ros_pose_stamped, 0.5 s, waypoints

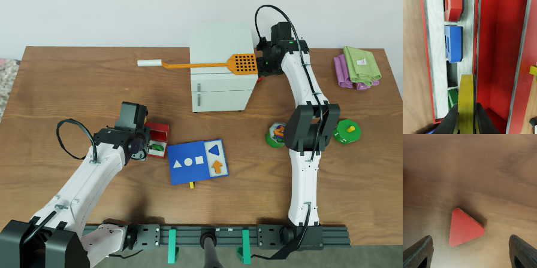R 600 -216 62, 38 6 -92, 16 -99 0, 59. L 292 218 100, 33 5 -94, 93 -16 32, 12. Camera 67 33 794, 34 -1 -94, 0 -100 1
right_pose: {position: {x: 0.6004, y: -0.2165, z: 0.0622}, orientation: {x: -0.977, y: -0.078, z: -0.197, w: 0.014}}
right_gripper: {position: 0.0586}
left_pose: {position: {x: 0.2921, y: 0.2181, z: 0.1005}, orientation: {x: 0.747, y: 0.643, z: 0.144, w: 0.091}}
left_gripper: {position: 0.0117}

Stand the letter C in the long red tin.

right_pose: {position: {x: 0.6004, y: -0.2165, z: 0.0622}, orientation: {x: -0.977, y: -0.078, z: -0.197, w: 0.015}}
right_gripper: {position: 0.0596}
left_pose: {position: {x: 0.2863, y: 0.2207, z: 0.0775}, orientation: {x: 0.750, y: 0.640, z: 0.145, w: 0.080}}
left_gripper: {position: 0.0052}
